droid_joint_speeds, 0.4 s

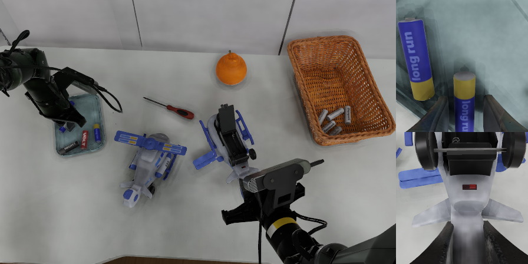R joints 55 107 -18 32 -53 1, 272 -82 95, 74 38 -55, 42 -90 -6, 16. L joints 7 132 -90 -1 51 34, 424 360 17, -3 0 -100, -42 -91 1, 25. Camera 16 0 761, 48 4 -88, 7 -100 0

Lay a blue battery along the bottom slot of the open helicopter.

[0.03, 0.33, 0.01, -0.14, -0.27, 0.18, 1.00, 0.00, 0.00, 0.01, 0.00, -0.02, 0.00, 0.93]
